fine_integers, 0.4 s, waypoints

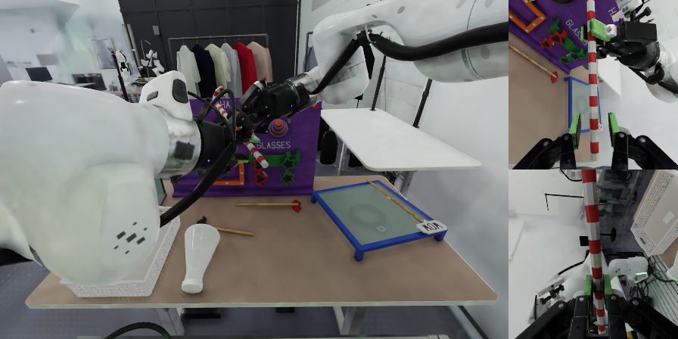R 467 47 394, -37 89 -25, 26 -16 -95, 12. L 338 6 379, 77 -50 -39, 8 -54 84, 36. Camera -74 -17 558, 88 2 -48, 1 -100 -4
46675,4664,39363,-17552,-5145,1483,1240,33841,604,37862,20056,5993,9019,3580

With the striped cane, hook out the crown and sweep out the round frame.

46669,4675,39365,-17565,-5163,1490,11,34651,-24,37470,20051,5957,9039,3608
